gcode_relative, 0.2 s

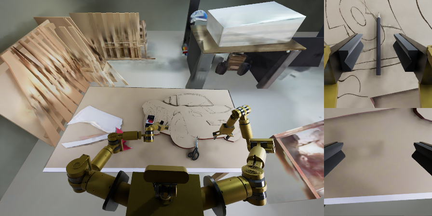R 425 -476 114, -2 -3 -100, -1 -100 3, 91. L 591 11 49, 56 -31 -77, -49 -87 0, 46. Camera -126 6 1245, 62 3 -79, 4 -100 -1

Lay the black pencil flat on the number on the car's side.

T2 G91 G1 X0.2 Y0.0 Z-1.4 A0.0 B0.0 C0.0 S48.2
